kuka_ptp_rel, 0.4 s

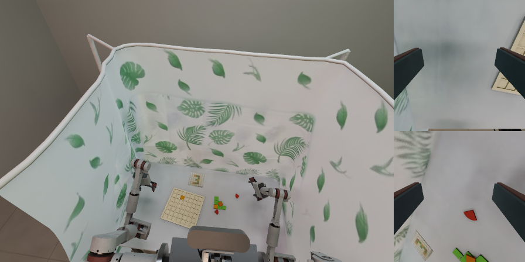R joints 119 -93 -85 -104 2 101 62, 549 -276 100, 52 9 -85, -77 -39 -51, 78. L joints -114 -88 101 -114 -11 135 -18, 474 393 112, 3 -3 -100, 1 -100 3, 78. Camera -118 50 1300, 69 4 -72, 7 -100 1

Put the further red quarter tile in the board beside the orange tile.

R: PTP_REL {A1 8.30, A2 -0.31, A3 -5.71, A4 14.74, A5 0.87, A6 6.09, A7 -21.41}
